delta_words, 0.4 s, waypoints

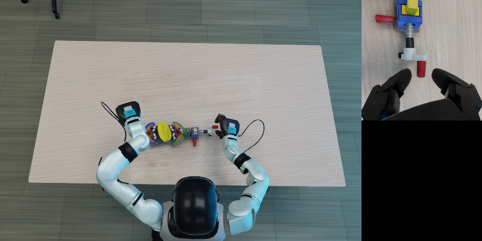R 185 1117 317, -36 90 24, -4 -27 96, 31, tips -11 63 126, -12 102 125, -47 42 56. L -171 943 300, -1 100 1, -16 -1 99, 21, tips 10 66 126, 11 95 129, 46 40 54. Camera 1200, 1 95 30, 100 -1 0

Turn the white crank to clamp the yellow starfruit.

R left 5 down 26 away 5 tipaway 0 close 3t500500500i500500500m500500500 L right 0 close 3t500499500i500500500
